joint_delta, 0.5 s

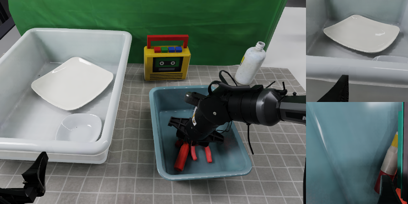R joints 36 105 -63 -5 38 59, 310 -75 40, 23 10 -97, -28 -95 -17, 36. L joints 1 2 0 -10 16 7, 182 298 159, 97 1 -24, 2 -100 4, 100. Camera 18 42 516, 67 -2 -74, 0 -100 4

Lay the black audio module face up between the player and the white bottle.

R490491488508520485464
